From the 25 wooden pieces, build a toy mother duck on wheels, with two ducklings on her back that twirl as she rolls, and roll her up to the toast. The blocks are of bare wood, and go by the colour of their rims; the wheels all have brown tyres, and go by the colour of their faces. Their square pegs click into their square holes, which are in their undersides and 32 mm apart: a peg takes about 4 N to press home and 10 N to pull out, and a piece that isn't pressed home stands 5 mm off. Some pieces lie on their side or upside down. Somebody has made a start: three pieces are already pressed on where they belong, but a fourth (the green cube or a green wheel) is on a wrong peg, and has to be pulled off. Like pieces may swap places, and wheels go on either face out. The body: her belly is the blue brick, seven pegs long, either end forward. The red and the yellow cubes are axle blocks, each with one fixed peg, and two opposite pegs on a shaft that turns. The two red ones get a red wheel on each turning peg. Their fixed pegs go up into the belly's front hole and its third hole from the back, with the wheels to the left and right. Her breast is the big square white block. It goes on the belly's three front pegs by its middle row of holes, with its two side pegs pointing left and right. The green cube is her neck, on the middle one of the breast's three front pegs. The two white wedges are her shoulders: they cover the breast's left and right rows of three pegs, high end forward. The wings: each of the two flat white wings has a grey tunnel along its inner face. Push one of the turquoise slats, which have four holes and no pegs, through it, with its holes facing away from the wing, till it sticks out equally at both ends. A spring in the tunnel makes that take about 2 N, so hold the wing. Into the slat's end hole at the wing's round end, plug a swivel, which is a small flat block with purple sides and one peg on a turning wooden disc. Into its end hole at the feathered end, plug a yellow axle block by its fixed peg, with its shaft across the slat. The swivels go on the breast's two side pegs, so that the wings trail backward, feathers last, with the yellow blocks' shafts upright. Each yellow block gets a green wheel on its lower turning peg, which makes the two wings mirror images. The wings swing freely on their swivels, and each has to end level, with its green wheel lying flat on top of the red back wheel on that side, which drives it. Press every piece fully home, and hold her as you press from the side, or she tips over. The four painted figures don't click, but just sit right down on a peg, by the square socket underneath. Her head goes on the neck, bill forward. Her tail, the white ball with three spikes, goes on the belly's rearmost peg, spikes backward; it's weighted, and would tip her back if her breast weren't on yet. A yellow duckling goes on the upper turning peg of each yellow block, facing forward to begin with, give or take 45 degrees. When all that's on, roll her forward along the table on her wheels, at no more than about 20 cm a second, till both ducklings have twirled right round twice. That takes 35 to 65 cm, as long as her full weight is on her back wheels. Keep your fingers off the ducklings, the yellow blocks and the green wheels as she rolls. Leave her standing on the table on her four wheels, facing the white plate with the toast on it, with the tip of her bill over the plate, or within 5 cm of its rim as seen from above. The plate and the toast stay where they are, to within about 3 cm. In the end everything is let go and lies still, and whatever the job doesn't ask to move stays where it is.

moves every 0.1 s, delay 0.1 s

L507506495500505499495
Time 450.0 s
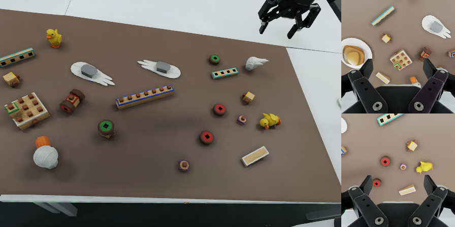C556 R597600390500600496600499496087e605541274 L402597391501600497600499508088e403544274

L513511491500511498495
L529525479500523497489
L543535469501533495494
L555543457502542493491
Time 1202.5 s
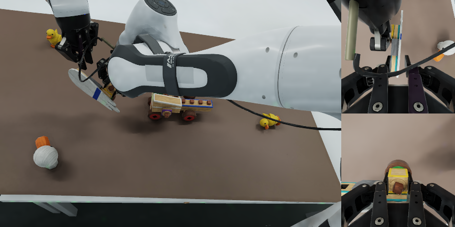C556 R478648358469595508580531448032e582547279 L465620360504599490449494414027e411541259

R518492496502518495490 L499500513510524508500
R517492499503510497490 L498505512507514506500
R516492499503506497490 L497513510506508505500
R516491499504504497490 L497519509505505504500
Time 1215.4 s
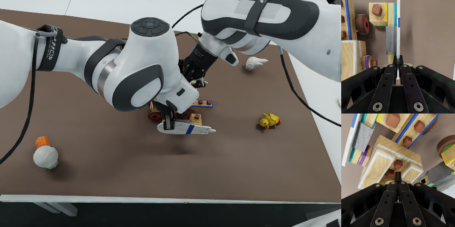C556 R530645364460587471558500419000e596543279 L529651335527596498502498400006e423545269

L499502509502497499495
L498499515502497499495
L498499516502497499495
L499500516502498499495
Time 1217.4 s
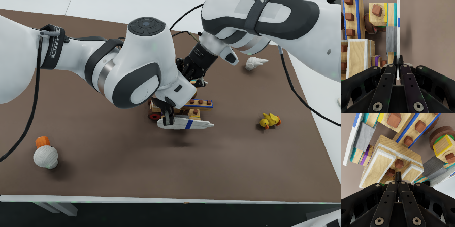C556 R530645364460587471558500419000e596543279 L529652340528596500504499400006e423546271

hold
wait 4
R500503499
R500506499
R500509499
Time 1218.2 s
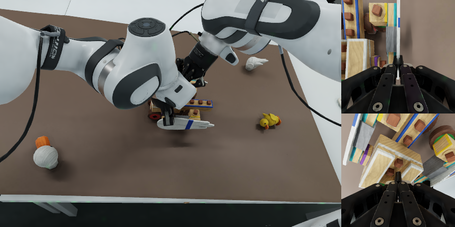C556 R530644364460587471558500419000e596543278 L529652340528596500504499400006e423546271

R501512498
R501515499
R501518500
R501521501
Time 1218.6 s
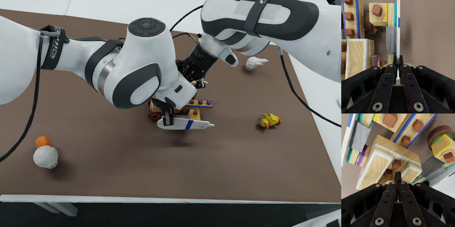C556 R531646363460587470558498419000e596543278 L529652340528596500504499400006e423546271

R501525503
R500522504
R500522505502499500500
R500524504
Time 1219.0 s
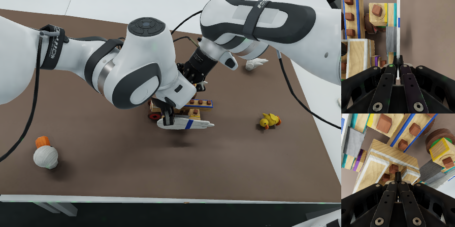C556 R531648362460587470557498418000e596543279 L529652340528596501504499400006e423545271

R501527504501498499500
R501527504
R501530503
R502533503
R502535503501497498500
R503538503501497498500
R503538503501497498500
R503538503501497498500
R503538503501498498500
R503538503501498498500
R503538503500498498500
R503538503500498498500
R503538503500498498500
R503538503500498498500
R503538503500498498500
R503538503500498498500
R503538503500498498500
R503538503500498498500
R503538503500498498500
R503538503500498498500 L501500501
R503538503500498498500 L501500503499499499495
R503538503500498498500 L501500504
R503538503500498498500 L502500505
R503538503500498498500 L503500503
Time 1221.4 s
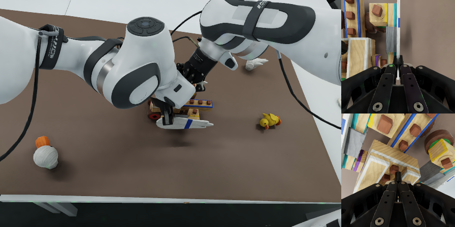C556 R531648363460587471557498418000e596543279 L528652341528596501505499400006e423545271

R503538503500498498500 L504500502
R503538503500498498500 L504500501
R503538503500498498500 L505500501
R503538503500498498500 L504500501
R503538503500498498500 L504500501
R503538503500498498500 L505500501
R503538503500498498500 L504500501
R503538503500498498500 L504500501
R503538503500498498500 L504501501
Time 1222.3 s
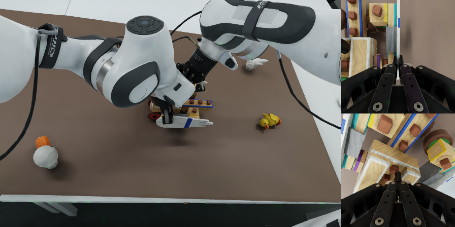C556 R531648363460587471557499418000e596543279 L528651341528596501505500400006e423545271

R503538503500498498500 L503502500
R503538503500498498500 L502502500
R503538503500498498500 L502501499
R503538503500498498500
